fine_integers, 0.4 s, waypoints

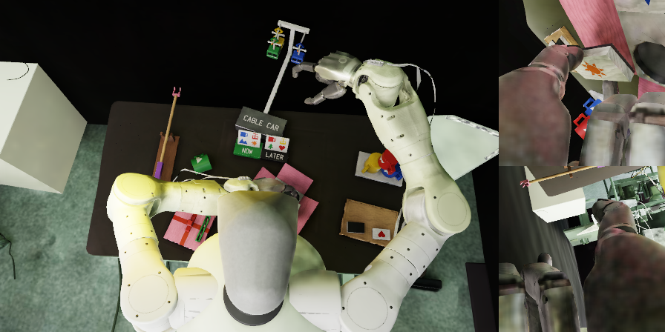R 569 -119 413, -3 59 -81, -87 -41 -28, 66, tips -40 -58 204, -37 -134 203, -15 -76 100, 4 -80 92, 22 -87 79. L 317 -105 73, -41 -59 -70, 90 -36 -23, 33, tips -35 84 195, -34 126 195, -12 79 98, 5 80 91, 25 86 80. Camera 5 4 1310, 34 2 -94, 4 -100 -1
56857,-11925,41313,-22277,12793,4525,6605,-3962,-5822,20399,-3730,-13386,20350,-1549,-7569,9955,372,-8034,9240,2199,-8728,7913,31735,-10482,7343,21512,16107,-10805,3286,-3504,8393,19524,-3401,12640,19543,-1227,7924,9762,531,8022,9121,2453,8557,8027

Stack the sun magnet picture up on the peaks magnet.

56838,-11897,41328,-22284,12778,4529,6911,-3955,-5841,20398,-3725,-13375,20349,-1547,-7565,9959,372,-8034,9240,2198,-8728,7913,30087,-7891,5267,23991,14569,-7627,0,-3518,8365,19534,-3398,12635,19542,-1227,7924,9762,531,8022,9120,2453,8557,8027
